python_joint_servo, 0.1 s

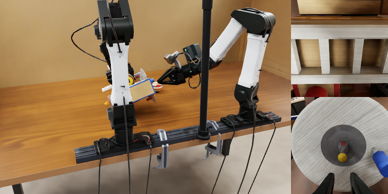R joints 26 87 29 28 -58 -15, 228 26 138, 3 96 -27, 98 -8 -20, 19. L joints -2 92 70 -79 19 4, 226 180 132, -21 -32 -92, -8 -94 34, 63. Camera -722 420 517, 87 -30 -40, -33 -95 -1
right.servo_j([0.452, 1.525, 0.508, 0.494, -1.010, -0.268])
right.gripper.move(0.019)
left.servo_j([-0.042, 1.611, 1.222, -1.383, 0.328, 0.075])
left.gripper.move(0.063)

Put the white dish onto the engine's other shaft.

right.servo_j([0.450, 1.520, 0.504, 0.495, -1.012, -0.276])
right.gripper.move(0.020)
left.servo_j([-0.031, 1.593, 1.221, -1.390, 0.313, 0.090])
left.gripper.move(0.023)
